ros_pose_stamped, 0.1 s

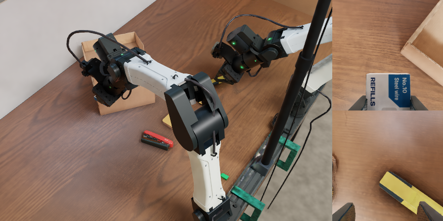R 264 -203 72, 60 5 -80, 13 -99 4, 46. L 450 159 157, 52 2 -86, 5 -100 0, 30. Camera -117 601 956, 38 -50 -78, -80 -61 0
right_pose: {position: {x: 0.2641, y: -0.2030, z: 0.0721}, orientation: {x: -0.946, y: -0.069, z: -0.318, w: 0.002}}
right_gripper: {position: 0.0457}
left_pose: {position: {x: 0.4501, y: 0.1586, z: 0.1565}, orientation: {x: -0.963, y: -0.023, z: -0.268, w: 0.005}}
left_gripper: {position: 0.0296}

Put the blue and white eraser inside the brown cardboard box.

right_pose: {position: {x: 0.2667, y: -0.2128, z: 0.0798}, orientation: {x: -0.928, y: -0.287, z: -0.226, w: 0.072}}
right_gripper: {position: 0.0456}
left_pose: {position: {x: 0.4893, y: 0.0876, z: 0.1544}, orientation: {x: -0.952, y: 0.150, z: -0.262, w: -0.040}}
left_gripper: {position: 0.0000}
